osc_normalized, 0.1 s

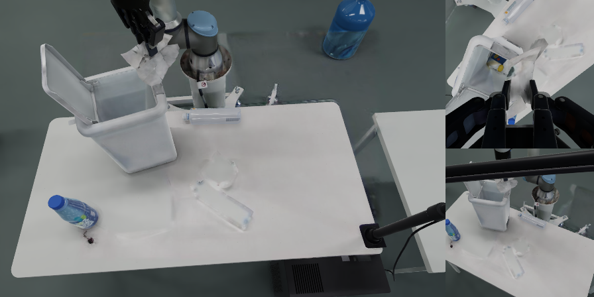R 451 119 512, 0 0 -100, 29 96 0, 27. Camera 813 479 952, -41 -20 -89, -42 91 -1

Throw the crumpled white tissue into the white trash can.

[0.013, -0.076, 0.048, 0.000, 0.000, -0.033, 1.00]
